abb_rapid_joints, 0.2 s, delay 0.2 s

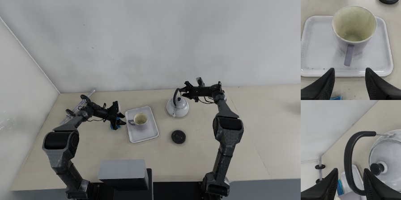R joints -12 122 -98 63 59 -10, 531 -238 186, 50 66 -57, -25 -52 -82, 38. L joints -2 107 -69 -49 56 104, 376 151 121, 14 -63 -77, -97 -23 1, 46. Camera -83 -31 887, 62 1 -78, -2 -100 -3
T_ROB_R: MoveAbsJ [-11.7,121.7,-97.8,62.9,59.0,-10.0], vmax, fine, tool0;
T_ROB_R: g_MoveTo 38.1;
T_ROB_L: MoveAbsJ [-2.4,107.2,-69.3,-49.0,55.8,103.8], vmax, fine, tool0;
T_ROB_L: g_MoveTo 45.6;

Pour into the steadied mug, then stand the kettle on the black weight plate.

T_ROB_R: MoveAbsJ [-7.7,125.4,-101.0,63.4,55.4,-8.4], vmax, fine, tool0;
T_ROB_R: g_MoveTo 36.9;
T_ROB_L: MoveAbsJ [-5.7,110.9,-68.4,-52.3,49.9,105.9], vmax, fine, tool0;
T_ROB_L: g_MoveTo 44.6;
